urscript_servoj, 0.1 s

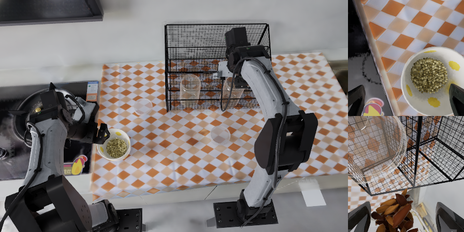R joints 5 107 99 -57 34 -79, 446 -289 201, 40 -53 -75, 85 -9 52, 73. L joints 20 82 61 -56 17 31, 284 278 118, 30 -21 -93, -26 -96 13, 98. Camera -46 19 827, 47 -3 -88, -7 -100 0
servoj([0.0788, 1.8657, 1.7270, -0.9863, 0.5904, -1.3797]) # right
rq_move(65) # right
servoj([0.3407, 1.4240, 1.0637, -0.9854, 0.2950, 0.5479]) # left
rq_move(2) # left

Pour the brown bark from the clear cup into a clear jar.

servoj([0.1009, 1.8832, 1.7223, -1.0136, 0.6865, -1.3789]) # right
rq_move(170) # right
rq_move(1) # left
